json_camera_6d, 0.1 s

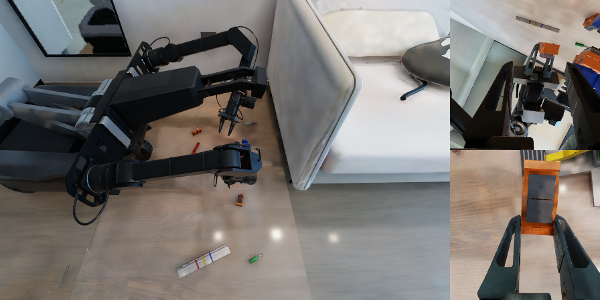R -8 89 994, -14 -3 99, 94 30 14, 26. L -1 -87 1072, -30 95 -5, 90 30 31, 42. Camera 980, 1 -61 -79
{"right": {"position": [-0.008, 0.089, 0.994], "rotation": [0.303, -0.953, 0.010, 0.943, 0.302, 0.141], "gripper": 0.026}, "left": {"position": [-0.001, -0.087, 1.072], "rotation": [-0.309, -0.052, 0.950, 0.902, 0.299, 0.310], "gripper": 0.042}}

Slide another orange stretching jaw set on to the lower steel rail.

{"right": {"position": [-0.018, 0.042, 1.031], "rotation": [0.323, -0.938, -0.130, 0.923, 0.282, 0.261], "gripper": 0.000}, "left": {"position": [-0.002, -0.085, 1.074], "rotation": [-0.304, -0.053, 0.951, 0.903, 0.302, 0.305], "gripper": 0.042}}
